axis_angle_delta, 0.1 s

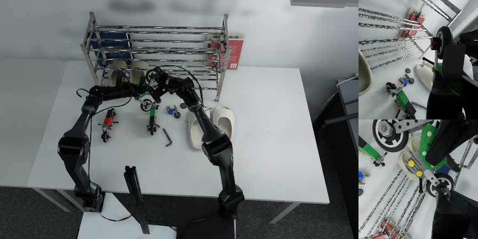R 459 39 334, 62 59 -52, 26 47 84, 16. L 436 94 288, 47 -81 -35, -63 -58 52, 23. Camera -349 -123 1351, 51 4 -86, 6 -100 -1

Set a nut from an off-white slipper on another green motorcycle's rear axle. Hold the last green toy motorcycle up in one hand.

right position: 0.2 0.2 -0.2; rotation: -0.84 0.54 0.03 0.3; gripper: 0.0
left position: 0.0 0.0 0.0; rotation: 0.04 -0.53 -0.84 0.1; gripper: 0.0
